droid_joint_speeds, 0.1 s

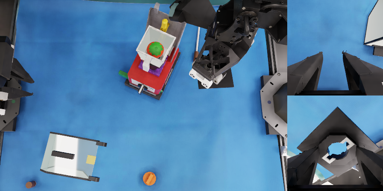R joints -9 -6 3 7 97 33, 26 -158 270, -13 -6 -99, 74 -67 -5, 46. L joints -7 -51 48 1 61 -6, -8 262 226, 0 -50 -87, -100 -2 1, 24. Camera -153 3 790, 22 -1 -97, 1 -100 1

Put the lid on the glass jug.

[-0.06, 0.38, -0.51, -0.10, 0.07, 0.36, 1.00, 0.00, 0.00, 0.00, 0.00, 0.00, 0.00, 0.63]
